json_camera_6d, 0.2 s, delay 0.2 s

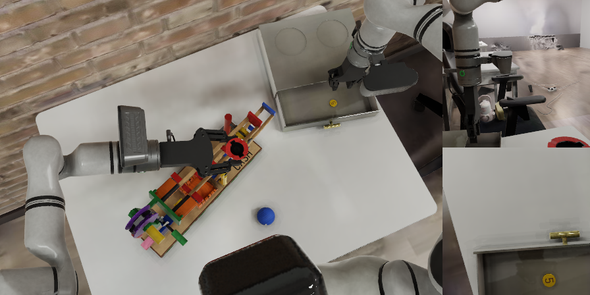R 280 -147 977, 1 27 96, -99 14 -3, 28. L 20 7 791, 96 -5 26, 12 96 -25, 39. Camera 990, 0 -27 -96
{"right": {"position": [0.280, -0.147, 0.977], "rotation": [0.146, 0.952, -0.270, -0.989, 0.142, -0.032], "gripper": 0.028}, "left": {"position": [0.020, 0.007, 0.791], "rotation": [0.237, -0.275, -0.932, 0.116, 0.960, -0.254], "gripper": 0.039}}

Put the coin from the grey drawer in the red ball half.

{"right": {"position": [0.278, -0.139, 0.991], "rotation": [0.138, 0.951, -0.276, -0.990, 0.132, -0.038], "gripper": 0.027}, "left": {"position": [0.020, 0.007, 0.791], "rotation": [0.237, -0.275, -0.932, 0.116, 0.960, -0.254], "gripper": 0.000}}
